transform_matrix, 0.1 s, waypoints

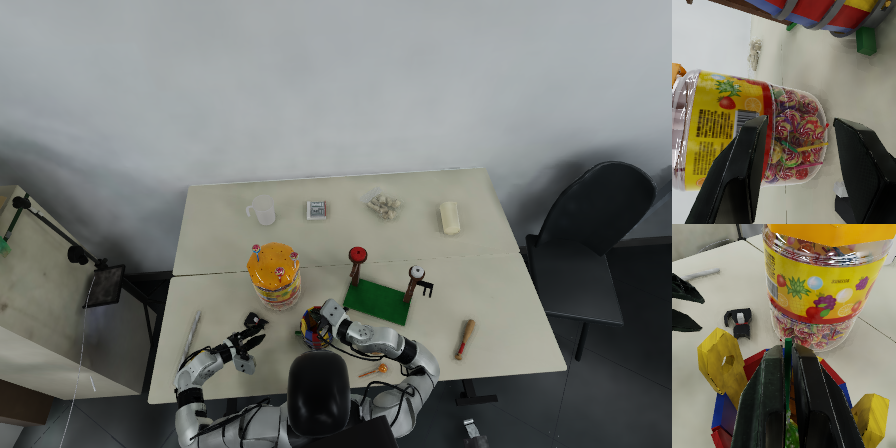R 280 29 168, 55 76 -34, 81 -59 -3, 3. L 259 183 95, 56 -78 -27, -37 6 -93, 36. Camera -106 -13 1159, 57 -3 -82, -5 -100 0
right matrix: 0.219 0.806 0.549 0.280 0.259 -0.591 0.764 0.029 0.941 -0.025 -0.338 0.168; gripper: 0.003
left matrix: -0.741 -0.369 0.561 0.259 -0.622 0.060 -0.781 0.183 0.254 -0.927 -0.274 0.095; gripper: 0.036

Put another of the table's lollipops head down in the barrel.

right matrix: 0.193 0.811 0.552 0.279 0.264 -0.585 0.767 0.030 0.945 -0.002 -0.327 0.151; gripper: 0.000
left matrix: -0.674 -0.442 0.592 0.263 -0.652 -0.020 -0.758 0.188 0.347 -0.897 -0.274 0.095; gripper: 0.035
